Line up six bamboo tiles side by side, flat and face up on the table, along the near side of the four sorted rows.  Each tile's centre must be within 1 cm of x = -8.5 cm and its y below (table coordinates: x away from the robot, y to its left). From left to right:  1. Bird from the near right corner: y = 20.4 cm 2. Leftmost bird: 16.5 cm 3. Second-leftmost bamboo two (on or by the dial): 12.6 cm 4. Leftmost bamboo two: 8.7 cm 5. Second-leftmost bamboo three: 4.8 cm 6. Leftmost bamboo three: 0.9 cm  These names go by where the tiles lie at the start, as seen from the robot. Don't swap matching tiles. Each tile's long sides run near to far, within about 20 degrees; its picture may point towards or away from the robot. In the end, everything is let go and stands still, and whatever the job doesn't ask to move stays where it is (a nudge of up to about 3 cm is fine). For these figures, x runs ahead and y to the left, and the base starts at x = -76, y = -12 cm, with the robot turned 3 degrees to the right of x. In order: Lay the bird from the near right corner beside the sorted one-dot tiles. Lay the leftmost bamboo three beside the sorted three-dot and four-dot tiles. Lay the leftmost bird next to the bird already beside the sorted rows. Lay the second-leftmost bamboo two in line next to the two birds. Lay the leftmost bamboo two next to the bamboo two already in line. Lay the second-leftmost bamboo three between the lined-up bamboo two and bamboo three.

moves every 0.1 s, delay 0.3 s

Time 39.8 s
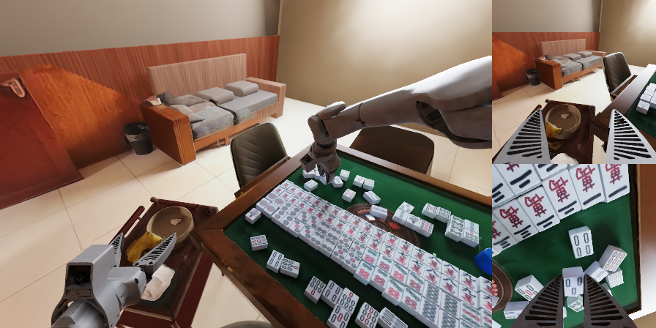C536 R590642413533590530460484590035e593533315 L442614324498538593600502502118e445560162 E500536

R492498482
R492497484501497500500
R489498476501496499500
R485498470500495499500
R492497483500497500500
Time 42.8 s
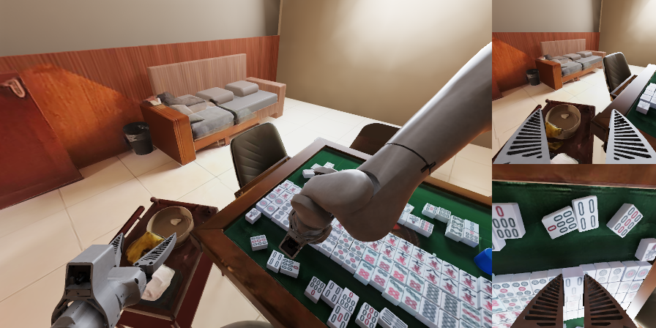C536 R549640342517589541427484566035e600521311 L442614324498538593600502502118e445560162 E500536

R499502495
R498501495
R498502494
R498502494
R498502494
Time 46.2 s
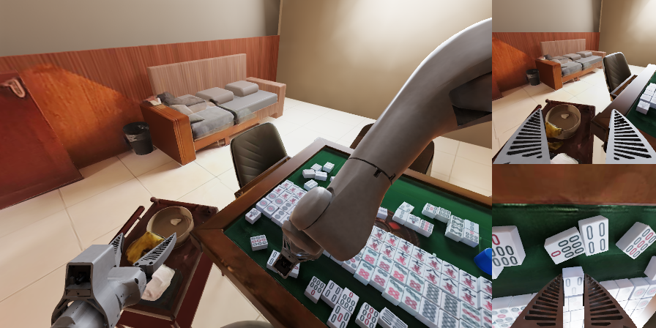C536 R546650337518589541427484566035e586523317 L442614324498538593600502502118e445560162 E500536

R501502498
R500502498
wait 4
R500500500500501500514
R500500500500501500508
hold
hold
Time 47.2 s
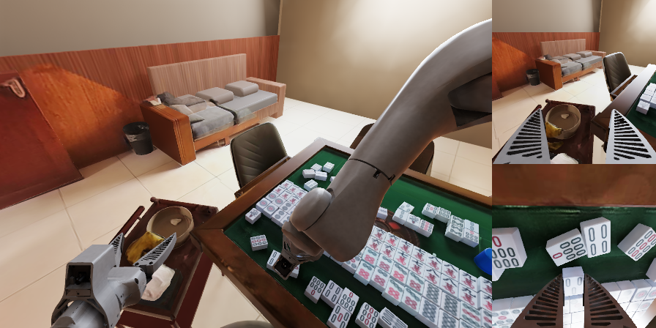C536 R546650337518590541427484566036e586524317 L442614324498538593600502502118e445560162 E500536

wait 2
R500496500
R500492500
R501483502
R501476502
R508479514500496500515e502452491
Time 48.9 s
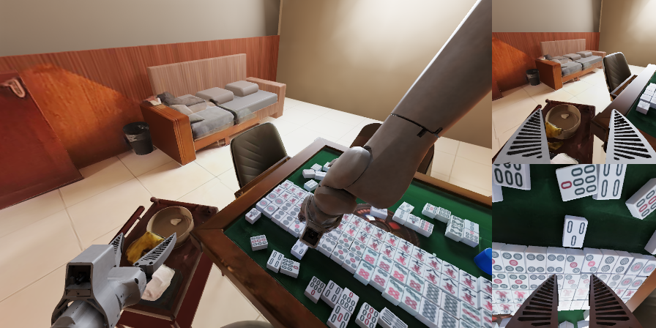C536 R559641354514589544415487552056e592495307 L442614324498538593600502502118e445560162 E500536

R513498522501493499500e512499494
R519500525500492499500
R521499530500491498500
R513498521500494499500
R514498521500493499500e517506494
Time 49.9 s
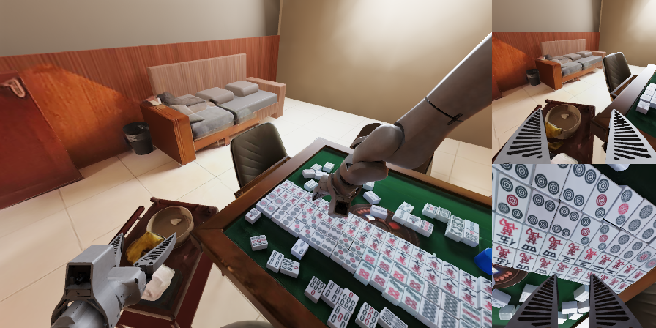C536 R576640381506587549404492526056e601493301 L442614324498538593600502502118e445560162 E500536

R524503526500492499500
R517502517500494499500
R517502517500494498500e513517498
R520502523499492498500e515522498
R526503526499492498500
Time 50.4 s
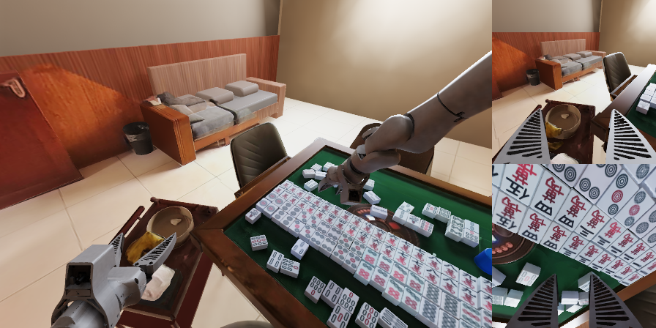C536 R585640393502586550401494513056e607499300 L442614324498538593600502502118e445560162 E500536

R518504517499494498500
R517504517500495498500e507521501
R519504522500493498500e508528502
R525505522499494499500
R517506511499496499500
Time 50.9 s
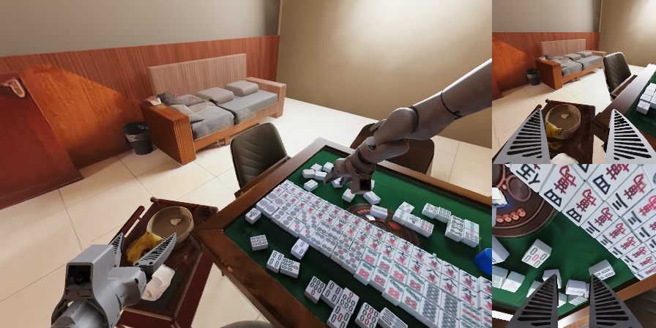C536 R594639405498586551400498501056e610506301 L442614324498538593600502502118e445560162 E500536

R511506510
R510506511e503525502
R510505511e504527501
R517510503
R511508503
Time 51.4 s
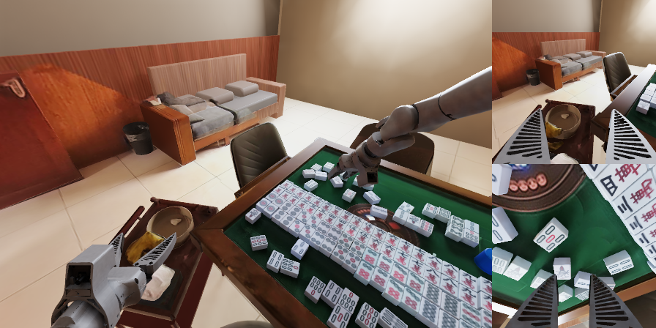C536 R600640415495586551400499493056e611516303 L442614324498538593600502502118e445560162 E500536

R504504502
R502503502
R502503502e500512500
R503503503e500513500
R509506499
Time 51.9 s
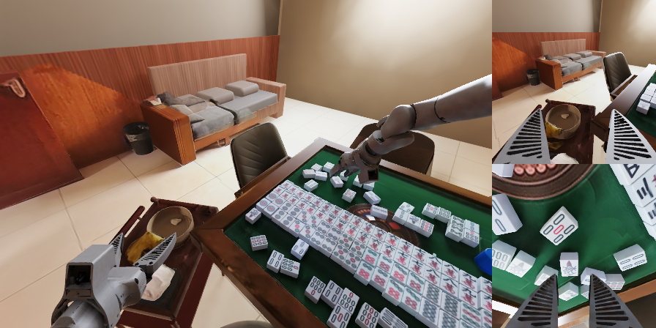C536 R605642419496586551400499494056e611524304 L442614324498538593600502502118e445560162 E500536

R506505500
R503503502
R502502501
R501502499
R499502498
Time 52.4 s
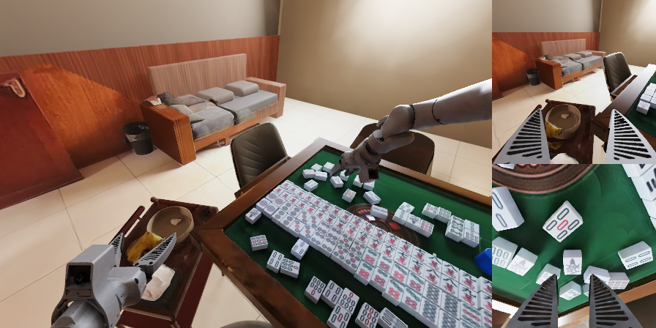C536 R607642421496586551400499494056e611528305 L442614324498538593600502502118e445560162 E500536

R499501499
hold
hold
hold
hold
R499503499
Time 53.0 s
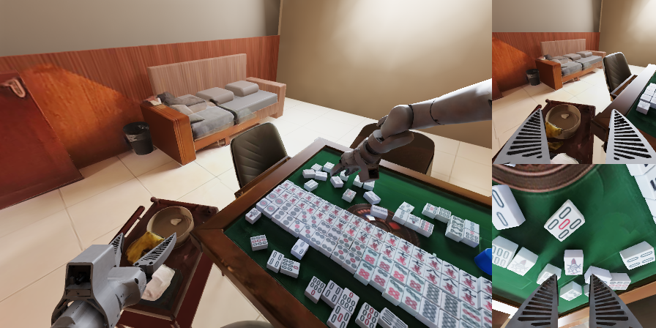C536 R607643422496586551400499493056e610529305 L442614324498538593600502502118e445560162 E500536

R499505498
R500510498
R501513499
R502514500
R501514501
R500511501
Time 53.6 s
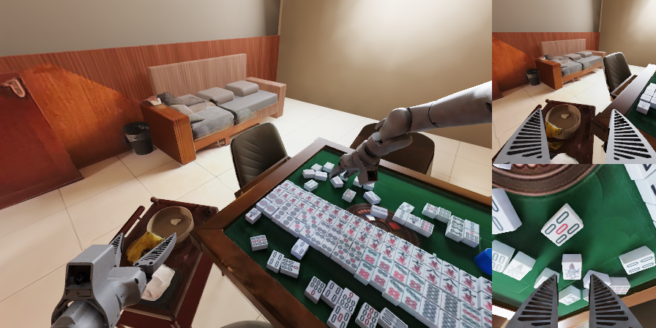C536 R606646420496586550400499493056e610530305 L442614324498538593600502502118e445560162 E500536

R499508501
R499503502
R500501502
R500500502500500500472
R499500502500500500472
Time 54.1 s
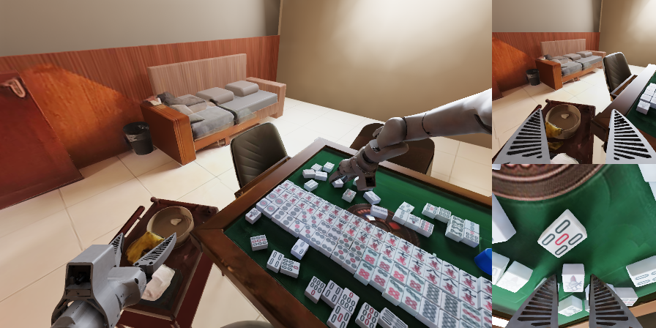C536 R607651420496587550400499493056e609534306 L442614324498538593600502502118e445560162 E500536

R499500500500500500488
R500500500500500500493
R500500500500500500493
R500500500500500500493
R500494500
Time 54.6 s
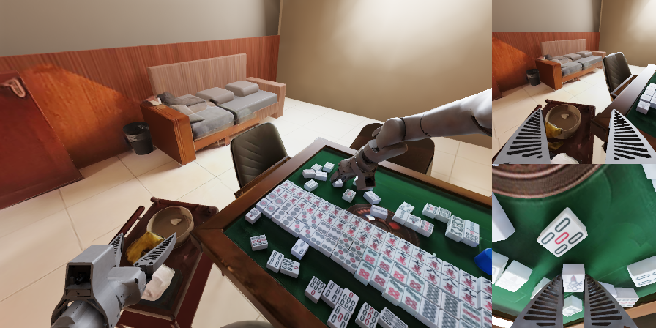C536 R607651421496586550400500493036e609534306 L442614324498538593600502502118e445560162 E500536

R501489500
R502479500
R504473500
R495475495501503500490
R486481489501506499490
R475487485500508500490
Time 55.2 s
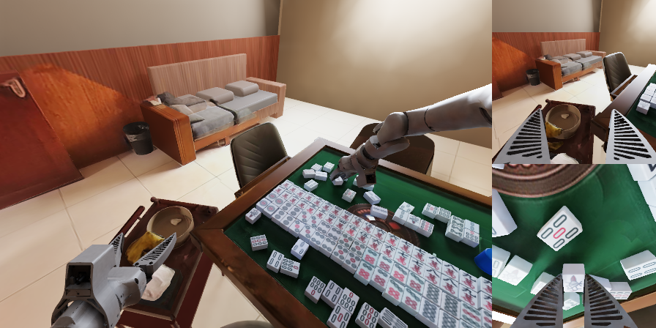C536 R606646420495587550400499492036e610530305 L442614324498538593600502502118e445560162 E500536

R469491485501508501490e510491491
R469495483501508501490e510497491
R483499488500506501490
R483498488500506500490
R476497485501508500504
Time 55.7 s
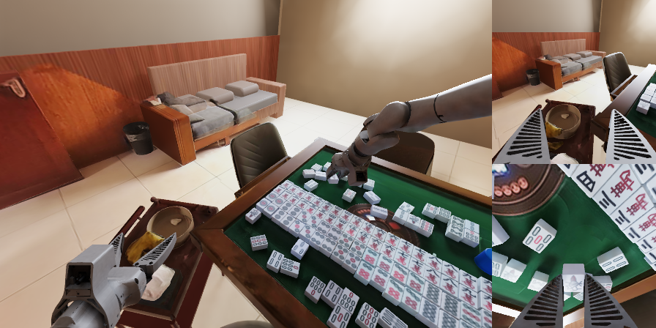C536 R596640413502587550400500504036e614522302 L442614324498538593600502502118e445560162 E500536

R468498482501508501500
R481498490501505500490
R481498490501506500490
R475497485500508500490
R468499481500508501490
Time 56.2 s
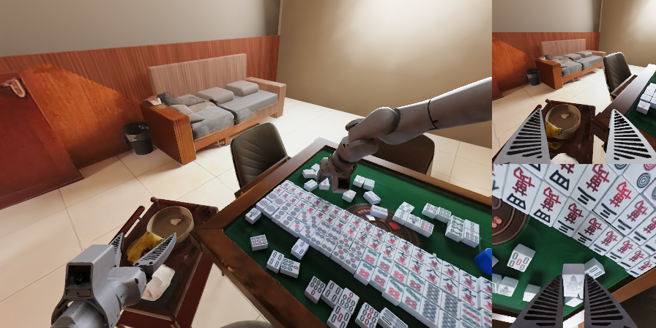C536 R584641405508587549401500516036e615521301 L442614324498538593600502502118e445560162 E500536

R481500488500505500504
R481501487500505500500
R475500483500508500490e492509508
R468501480500509500490e488511511
R482504486500506500490
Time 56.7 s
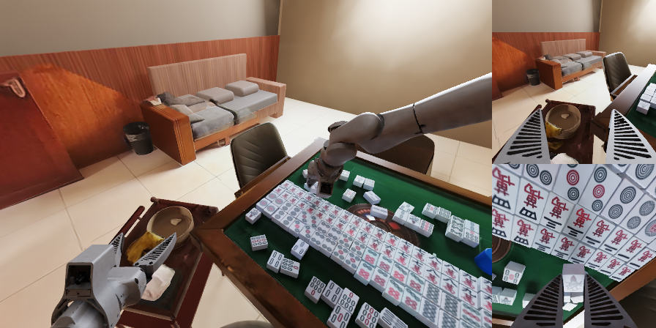C536 R574640398514587548404500528036e612521303 L442614324498538593600502502118e445560162 E500536

R481503485500505500504
R475501482500508500500
R468501479500509500490
R481502486499505500490
R481503486499505500490
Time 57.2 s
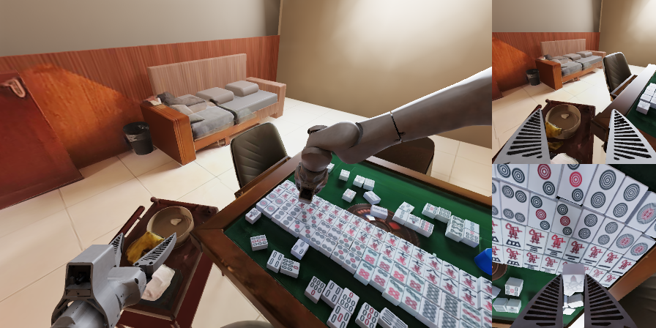C536 R562639390520586547409499540036e607524307 L442614324498538593600502502118e445560162 E500536

R476501482500508499504
R468501479500508500500e466499516
R480502486500505500490e475493510
R480499490501504499490
R475499484500507499490
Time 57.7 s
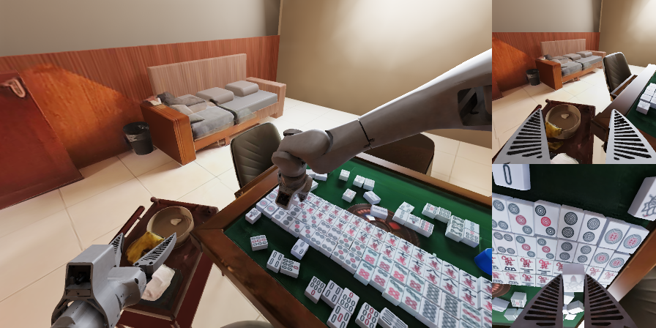C536 R550640381526587543415499552036e597527313 L442614324498538593600502502118e445560162 E500536

R469500480500509500490
R482502487500506500504e471494506
R481503486500504500500e470491505
R476498489501504499490
R473499487501504500490
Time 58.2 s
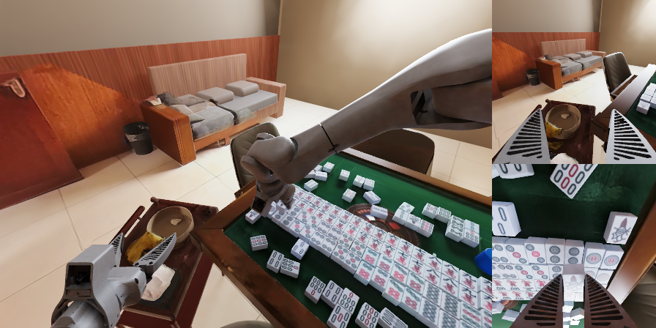C536 R538640373531587539422500562036e582528318 L442614324498538593600502502118e445560162 E500536

R480504486500503500490
R485505488500501500504e476495501
R488505491e478491500
R490500498502500499490
R493500498
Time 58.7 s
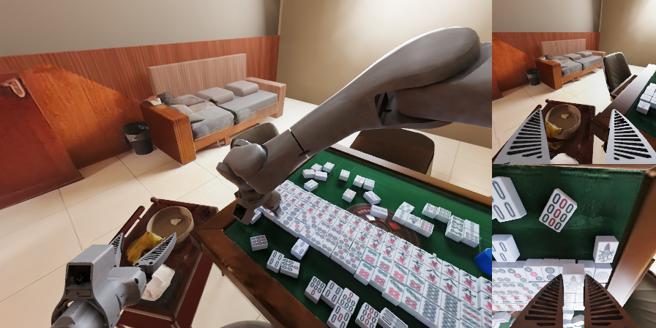C536 R527641366533587537426500567036e570527319 L442614324498538593600502502118e445560162 E500536

R497501497
R498501496499500500504
R496501496e490493499
R495502496500501500490e488493499
R495499500
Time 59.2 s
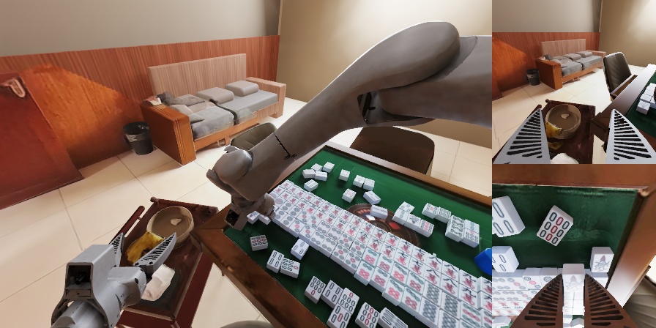C536 R523642364533586538425499567036e563526319 L442614324498538593600502502118e445560162 E500536

R497500499
R498501499500500499504
hold
R501501499500500500490
R502501499
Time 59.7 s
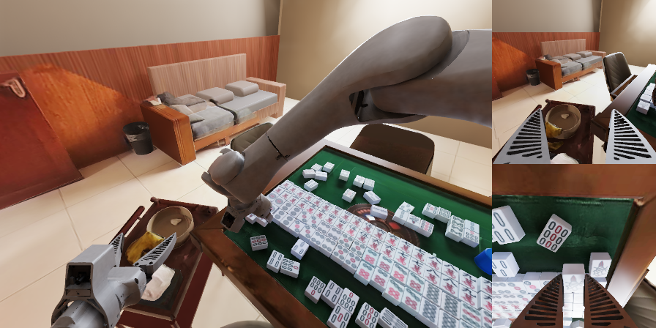C536 R521643362533586538426499567036e560525319 L442614324498538593600502502118e445560162 E500536

hold
R501500500500501500504
hold
R501500500500500500490
hold
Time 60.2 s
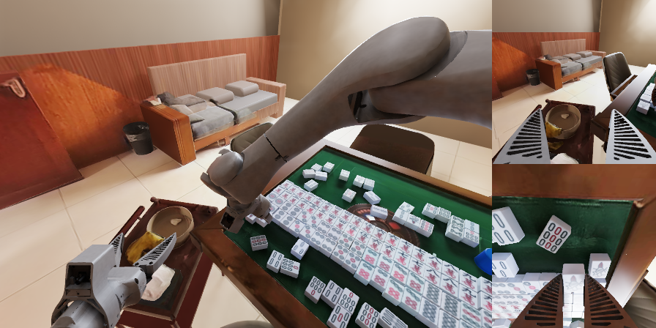C536 R521643362533587538426499567036e560525319 L442614324498538593600502502118e445560162 E500536

hold
R500499500500500500504
hold
R500502501500500500490
R500504501
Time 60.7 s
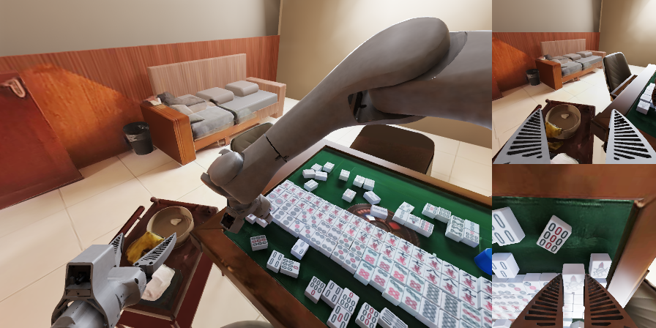C536 R521643362533587538426499567036e560525319 L442614324498538593600502502118e445560162 E500536

R501507501
R500510501500500500504
R499511501
R498509501500499500490
R498507501
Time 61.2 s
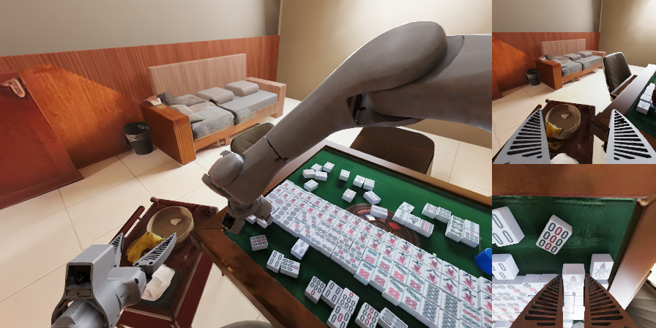C536 R522645362534587537426500568036e560526319 L442614324498538593600502502118e445560162 E500536

R497506501
R497506501500499500504e495501499
R497506501
R498504500500500500490
R498503500
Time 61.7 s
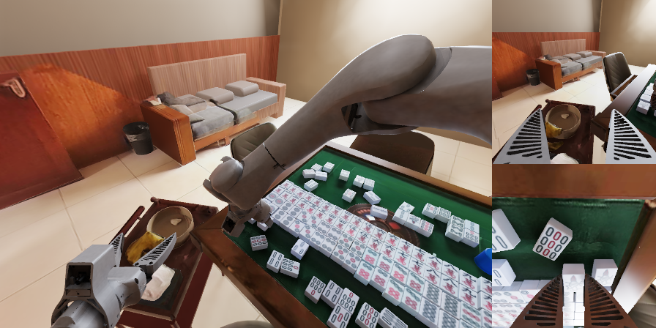C536 R522649362534587537426500568036e559529319 L442614324498538593600502502118e445560162 E500536

R499504500
R499503500500499500504
R499502500
R499501499500499500490
hold
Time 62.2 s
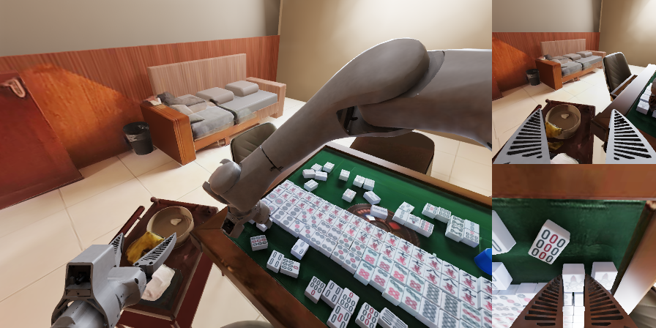C536 R521650363534587537427500568036e558530319 L442614324498538593600502502118e445560162 E500536

hold
R499501500500500500504
hold
R500500500500500500490
hold
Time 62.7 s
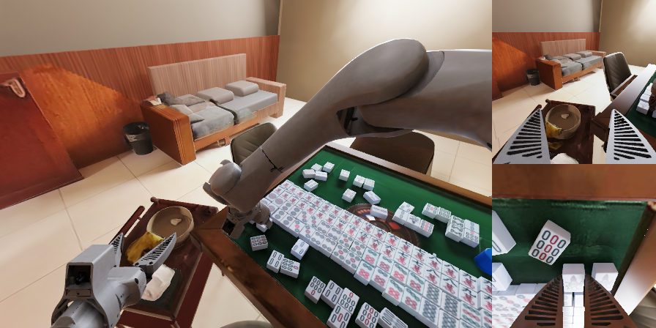C536 R521651363533587537426500567036e558530319 L442614324498538593600502502118e445560162 E500536

hold
R500500501500500500514
R500500501500500500508
hold
hold
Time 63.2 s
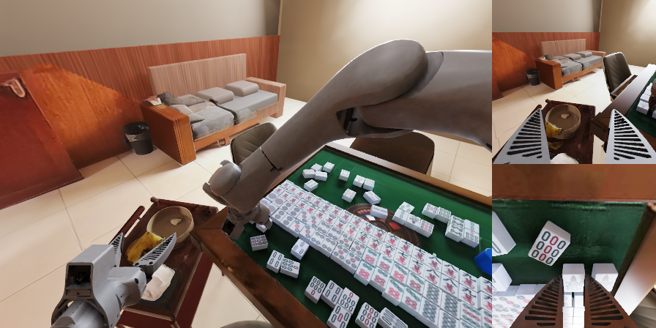C536 R521651362533587537426500567037e558530319 L442614324498538593600502502118e445560162 E500536

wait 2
R500496500
R500493500
R500484500
R499476499
R514479501499499501525
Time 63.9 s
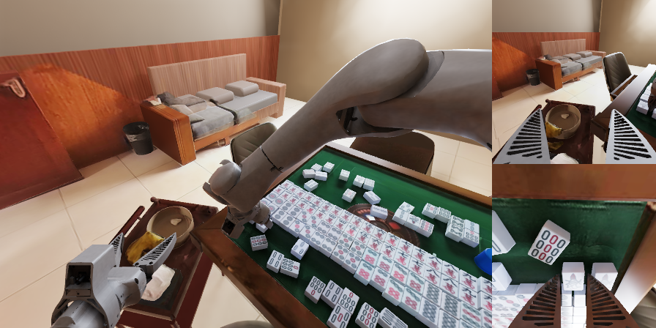C536 R521650363534587537426500567044e558529319 L442614324498538593600502502118e445560162 E500536

R528484503498498502525
R524490503498499502514
R524494504498499502500
R531498505498498502500
R536498505497498502500
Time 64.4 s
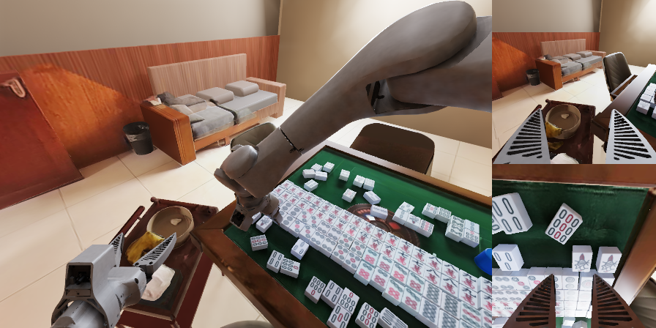C536 R527642363532588536425500566066e566521319 L442614324498538593600502502118e445560162 E500536

R523497504
R523497504499499502500
R530498505498498503500
R535498505497498503500
R522497504
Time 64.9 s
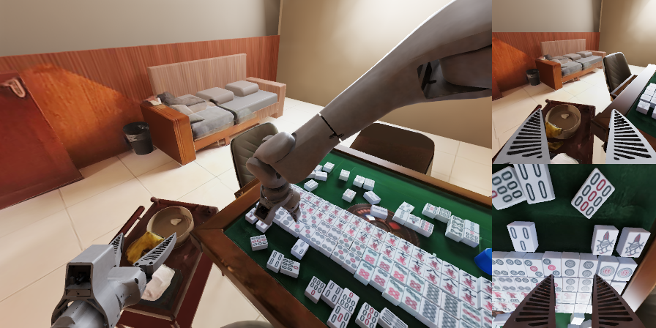C536 R541642365528590534423501563067e581515317 L442614324498538593600502502118e445560162 E500536

R522497504498499502500
R529498505498498502500
R535497506498498502500
R522497504e524499487
R521497505498499503500e524501486
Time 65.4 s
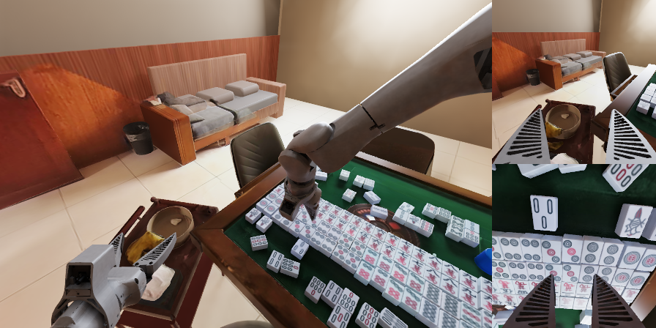C536 R556642367524592530420501560067e595511311 L442614324498538593600502502118e445560162 E500536

R529499504497499503500
R536497506497499503500
R521496506
R522496506499499502500
R529498505498497502500
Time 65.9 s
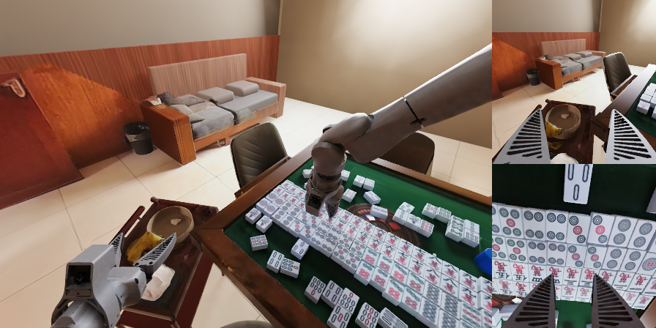C536 R572642368521594527418502558067e608509304 L442614324498538593600502502118e445560162 E500536

R535498506498498502500
R522497505e516508487
R522497505499499502500e516511487
R529500504497498503500
R536500504497498503500
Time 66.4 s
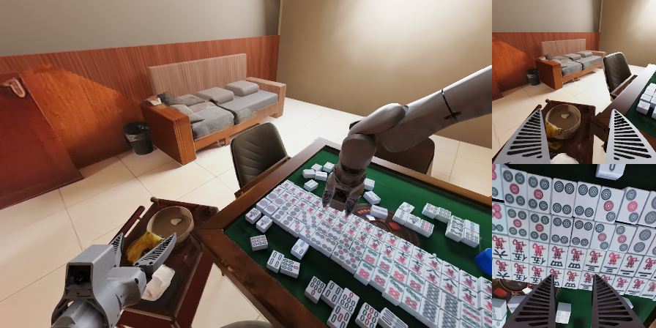C536 R586641371517595524416502555067e616509297 L442614324498538593600502502118e445560162 E500536

R523498505
R523498504498499502500e509512492
R530499505497498502500e510516492
R537501503497499503500
R523501501498499502500
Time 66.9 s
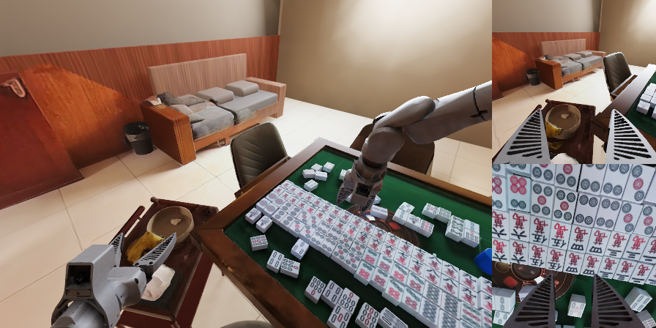C536 R600641373513597521414501552067e622512292 L442614324498538593600502502118e445560162 E500536

R523501503498499501500
R529502504498498502500
R531501504
R517501501499499501500
R514503501e500511502
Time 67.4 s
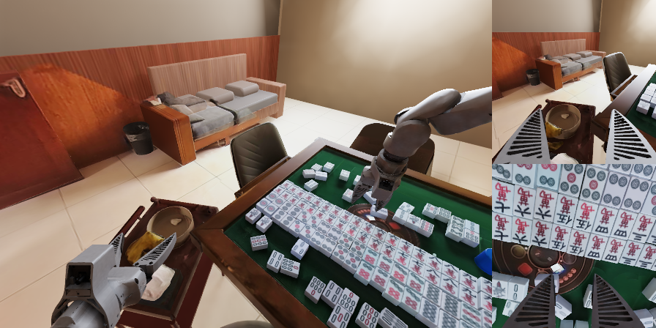C536 R615641375510598517413500549067e624517290 L442614324498538593600502502118e445560162 E500536

R515504502e500512502
R515505501
R511503501
R508502502
R503501503
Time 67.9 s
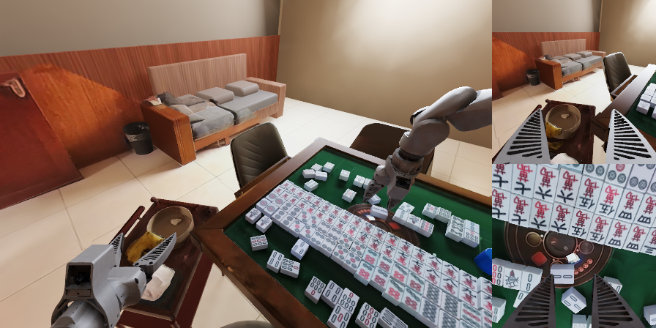C536 R625642376509598516412500548067e624521290 L442614324498538593600502502118e445560162 E500536

R502500503
R502500503
R503501502
R502501502
R503500503
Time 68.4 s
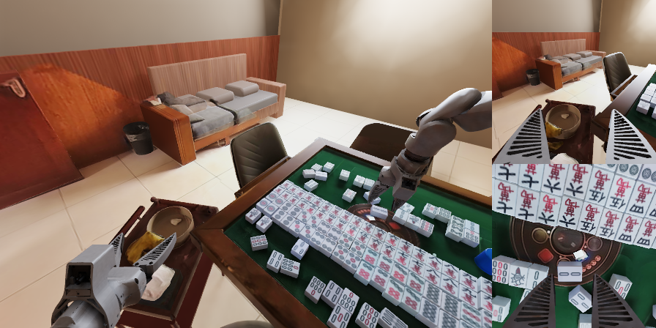C536 R629643376509598516412500548067e624523291 L442614324498538593600502502118e445560162 E500536

R503500503
R500500502
R498500502
R497499502
R497499502
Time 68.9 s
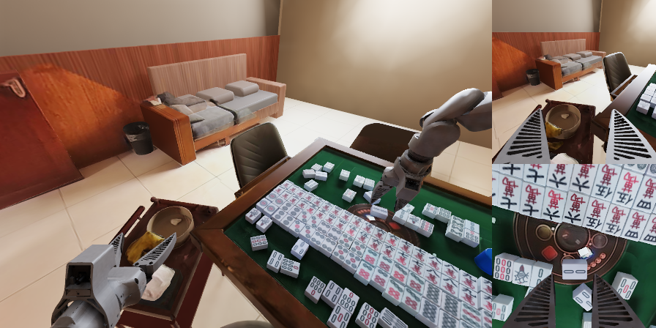C536 R632643376509598516412500548067e624524291 L442614324498538593600502502118e445560162 E500536

R497499503
R497499503
R498500501
hold
hold
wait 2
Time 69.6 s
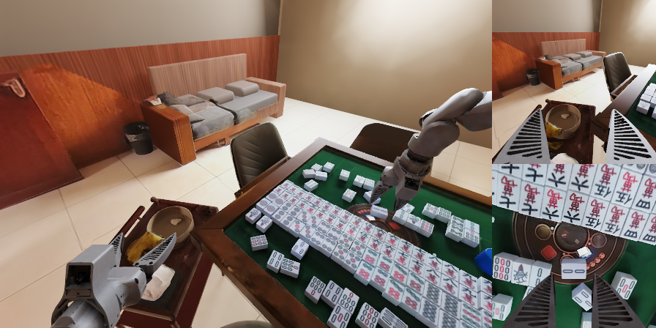C536 R632643377509598516412500548067e624524292 L442614324498538593600502502118e445560162 E500536

R500503500
R499506500
R500510500
R500512500
R501513500
R501513501
R501511501
R502508500
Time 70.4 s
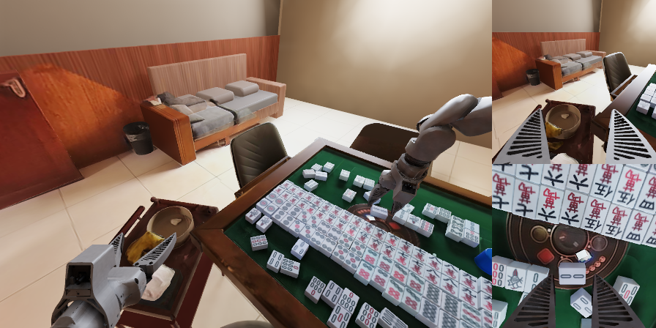C536 R631647376508598516412499548067e623526292 L442614324498538593600502502118e445560162 E500536

R502505501
R501503501
R501501501500500500476
R501500501500500500476
R501500500499500499490
